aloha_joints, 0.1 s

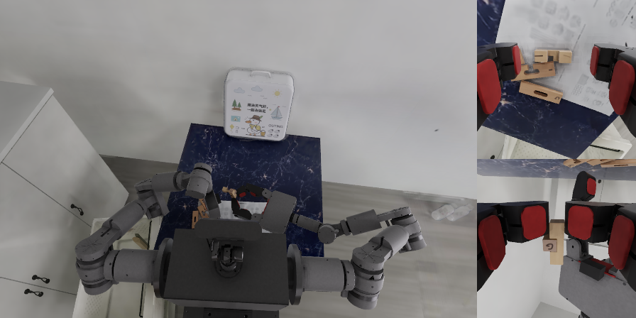R joints -44 42 148 119 91 37 -62, 389 10 140, 39 90 -19, -92 38 -10, 2. L joints -144 -103 161 -100 -55 118 -31, 318 107 65, 0 -1 -100, -94 -34 0, 106. Camera -156 -29 1333, 54 2 -84, 4 -100 1
[-2.518, -1.804, 2.814, -1.741, -0.966, 2.066, -0.537, 1.00, -0.769, 0.738, 2.582, 2.084, 1.582, 0.649, -1.086, 0.02]

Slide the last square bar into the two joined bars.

[-2.468, -1.810, 2.831, -1.722, -0.911, 2.064, -0.505, 0.99, -0.764, 0.736, 2.572, 2.084, 1.609, 0.652, -1.113, 0.00]
